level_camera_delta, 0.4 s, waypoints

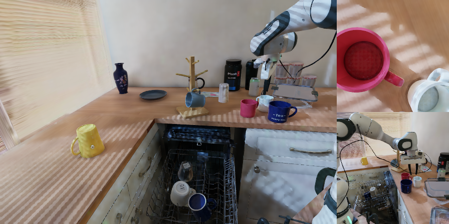R 515 349 986, 5 100 8, 59 -9 80, 32. Camera 478, -3 40 91, 100 7 0

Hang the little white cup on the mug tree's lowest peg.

R493506504499528500501
